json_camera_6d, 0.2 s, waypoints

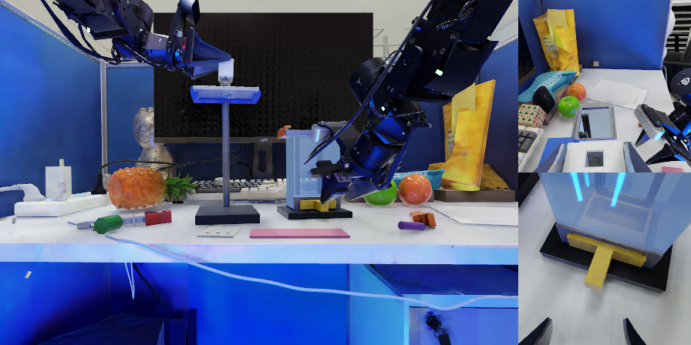R 130 43 505, -27 65 71, 91 -8 41, 45. L -65 -210 565, 99 11 13, 13 3 -99, 38. Camera 99, -1 -100 -2
{"right": {"position": [0.130, 0.043, 0.505], "rotation": [-0.321, -0.760, 0.565, 0.908, -0.076, 0.413], "gripper": 0.045}, "left": {"position": [-0.065, -0.210, 0.565], "rotation": [0.110, -0.994, -0.015, 0.132, 0.029, -0.991], "gripper": 0.038}}

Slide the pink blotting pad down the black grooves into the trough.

{"right": {"position": [0.130, 0.038, 0.490], "rotation": [-0.467, -0.714, 0.522, 0.807, -0.102, 0.582], "gripper": 0.051}, "left": {"position": [-0.065, -0.210, 0.564], "rotation": [0.108, -0.994, -0.018, 0.131, 0.032, -0.991], "gripper": 0.027}}
